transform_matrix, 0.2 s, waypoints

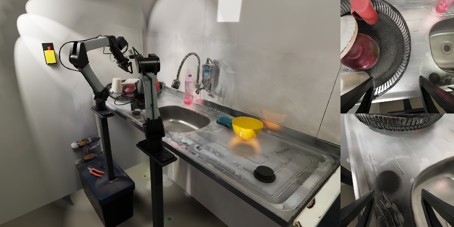R 176 108 181, 33 74 -59, 91 -41 0, 76. L 243 349 365, 51 -5 -86, -9 -100 0, 72. Camera -460 -996 664, 57 72 -39, 78 -62 0
right matrix: 0.245 0.910 0.335 0.176 0.534 -0.415 0.737 0.108 0.810 -0.002 -0.587 0.181; gripper: 0.076
left matrix: 0.856 -0.089 0.509 0.243 -0.074 -0.996 -0.048 0.349 0.511 0.003 -0.859 0.365; gripper: 0.072

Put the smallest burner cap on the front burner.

right matrix: 0.214 0.923 0.320 0.174 0.525 -0.385 0.759 0.119 0.824 0.005 -0.567 0.178
left matrix: 0.855 -0.090 0.510 0.243 -0.075 -0.996 -0.050 0.349 0.512 0.004 -0.859 0.365
